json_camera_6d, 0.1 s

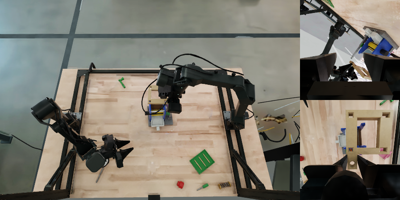R 100 3 899, -21 43 88, 5 -89 45, 24. L -102 228 892, 91 -23 34, -41 -41 82, 51. Camera 1027, 1 -42 -91
{"right": {"position": [0.100, 0.003, 0.899], "rotation": [-0.977, -0.134, -0.165, 0.046, -0.891, 0.452], "gripper": 0.024}, "left": {"position": [-0.102, 0.228, 0.892], "rotation": [0.051, 0.885, 0.463, -0.406, -0.405, 0.819], "gripper": 0.051}}

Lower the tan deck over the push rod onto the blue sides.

{"right": {"position": [0.101, 0.009, 0.896], "rotation": [-0.973, -0.115, -0.198, 0.017, -0.897, 0.441], "gripper": 0.000}, "left": {"position": [-0.102, 0.228, 0.892], "rotation": [0.050, 0.884, 0.464, -0.405, -0.407, 0.819], "gripper": 0.052}}
